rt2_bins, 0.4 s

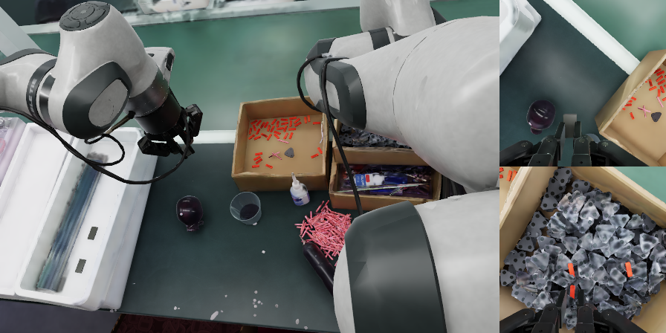R 633 -217 120, 0 -1 -100, 48 -88 1, 17. L 557 168 166, -1 -1 -100, 63 -78 1, 14. Camera 153 -195 866, 45 28 -85, 13 -96 -25

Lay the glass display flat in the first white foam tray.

0 128 128 128 128 128 128 206 115 162 133 128 129 102 255
